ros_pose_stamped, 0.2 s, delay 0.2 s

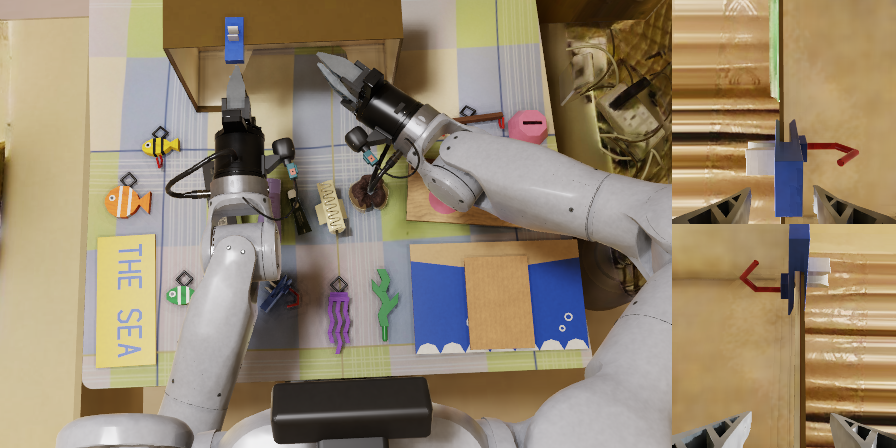R 518 8 235, 67 74 0, 0 0 100, 29. L 500 134 240, 100 2 0, 0 -1 -100, 23. Camera 91 11 1116, 22 -1 -98, -5 -100 0
right_pose: {position: {x: 0.5176, y: 0.0082, z: 0.2346}, orientation: {x: 0.254, y: 0.662, z: 0.659, w: 0.253}}
right_gripper: {position: 0.0290}
left_pose: {position: {x: 0.4999, y: 0.1341, z: 0.2404}, orientation: {x: -0.507, y: 0.495, z: -0.496, w: 0.502}}
left_gripper: {position: 0.0234}

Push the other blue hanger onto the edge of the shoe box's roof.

right_pose: {position: {x: 0.5083, y: 0.0006, z: 0.2375}, orientation: {x: 0.257, y: 0.658, z: 0.659, w: 0.258}}
right_gripper: {position: 0.0296}
left_pose: {position: {x: 0.4967, y: 0.1322, z: 0.2425}, orientation: {x: -0.454, y: 0.544, z: -0.544, w: 0.448}}
left_gripper: {position: 0.0241}
